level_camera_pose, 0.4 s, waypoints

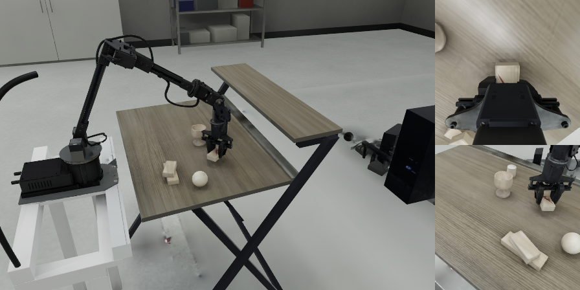R -2 520 862, -1 100 0, 85 1 -52, 29. Camera 554, 0 50 87, 100 0 0
R499630466499600500585501448029

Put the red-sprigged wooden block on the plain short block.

R476620452501600501577500436019
